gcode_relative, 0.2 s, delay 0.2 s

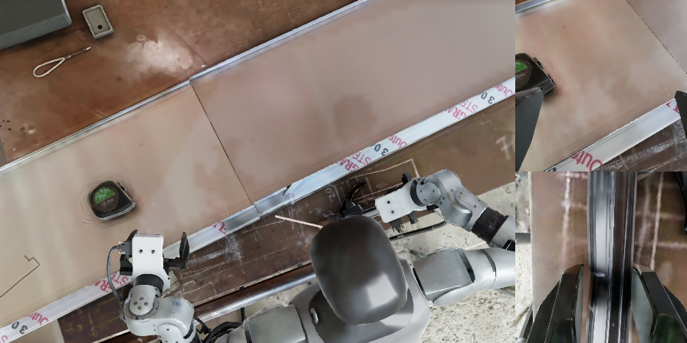R 160 -175 16, 8 38 -92, 99 5 11, 26. L 221 279 179, 75 -31 -58, -38 -93 2, 82. Camera 32 162 1367, 20 -7 -98, -32 -95 0

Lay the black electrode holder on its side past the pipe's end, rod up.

T1 G91 G1 X0.7 Y-0.2 Z-0.1 A-0.1 B-0.4 C0.0 S46.2
